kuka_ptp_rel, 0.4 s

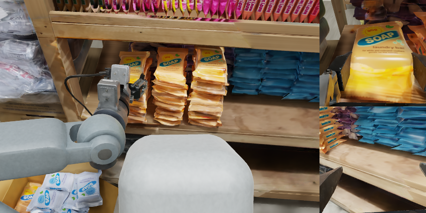R joints -124 54 120 120 66 -35 -56, 303 -440 114, 88 40 -26, 41 -91 -2, 101. L joints 99 38 -95 -139 -140 -2 -67, 490 103 186, 94 -13 -30, -14 -99 0, 67. Camera -140 33 800, 64 -1 -77, -2 -100 0

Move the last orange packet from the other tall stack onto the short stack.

L: PTP_REL {A1 -1.17, A2 0.22, A3 1.03, A4 0.07, A5 -0.54, A6 -0.21, A7 0.72}
L: GRIP(88.1)
